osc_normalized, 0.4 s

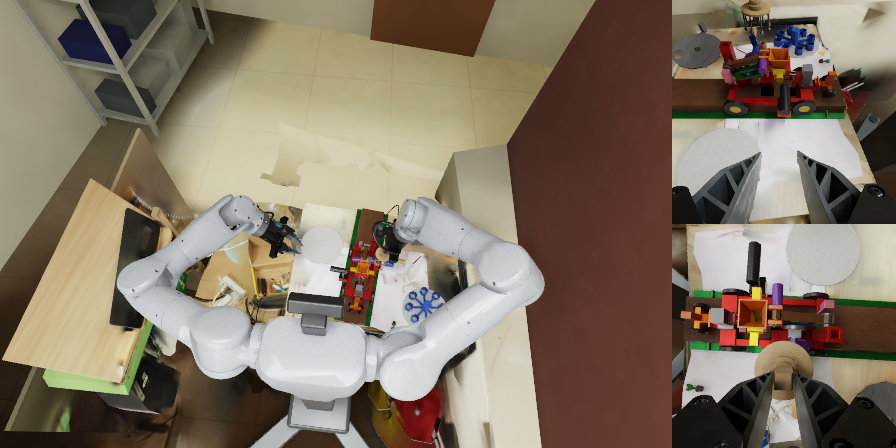R 387 -173 211, 3 24 -97, 100 -7 1, 13. L 369 109 191, -6 -71 -70, -100 9 0, 28. Camera -155 -47 1355, 48 3 -88, 10 -99 2

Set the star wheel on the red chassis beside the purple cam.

[-0.019, 0.068, -0.002, 0.002, -0.001, -0.017, 1.00, 0.000, 0.000, 0.000, 0.000, 0.000, 0.000, 0.31]
